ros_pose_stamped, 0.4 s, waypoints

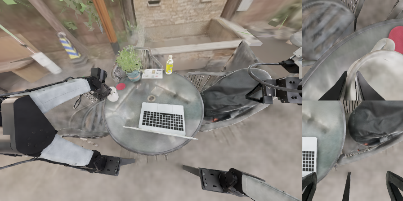R 271 -354 317, 46 0 -89, 0 -100 0, 98. L 397 405 112, 35 39 -85, 86 -49 13, 13. Camera 59 3 575, 55 12 -82, 10 -99 -7
right_pose: {position: {x: 0.2714, y: -0.3538, z: 0.3169}, orientation: {x: -0.972, y: 0.001, z: -0.237, w: 0.000}}
right_gripper: {position: 0.0981}
left_pose: {position: {x: 0.3970, y: 0.4053, z: 0.1122}, orientation: {x: -0.824, y: -0.497, z: -0.261, w: 0.078}}
left_gripper: {position: 0.0130}

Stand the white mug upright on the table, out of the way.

right_pose: {position: {x: 0.2713, y: -0.3537, z: 0.3170}, orientation: {x: -0.972, y: 0.001, z: -0.237, w: 0.000}}
right_gripper: {position: 0.0982}
left_pose: {position: {x: 0.4014, y: 0.4056, z: 0.1190}, orientation: {x: -0.820, y: -0.499, z: -0.270, w: 0.073}}
left_gripper: {position: 0.0000}
